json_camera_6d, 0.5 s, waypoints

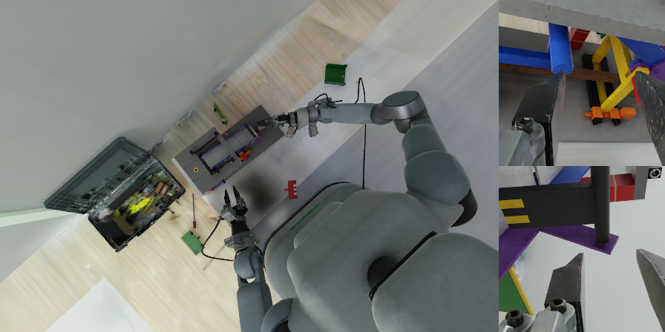R 43 -181 1123, -99 16 -1, 0 -6 -100, 31. L -76 95 1048, -26 -81 52, 80 -48 -35, 37. Camera 1283, 0 -6 -100
{"right": {"position": [0.043, -0.181, 1.123], "rotation": [0.156, 0.986, -0.060, -0.003, -0.061, -0.998], "gripper": 0.031}, "left": {"position": [-0.076, 0.095, 1.048], "rotation": [-0.538, -0.328, -0.777, 0.803, -0.480, -0.354], "gripper": 0.037}}

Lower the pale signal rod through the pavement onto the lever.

{"right": {"position": [0.043, -0.180, 1.123], "rotation": [0.157, 0.986, -0.060, -0.002, -0.061, -0.998], "gripper": 0.032}, "left": {"position": [-0.094, 0.114, 1.052], "rotation": [-0.733, -0.277, -0.621, 0.653, -0.543, -0.528], "gripper": 0.036}}
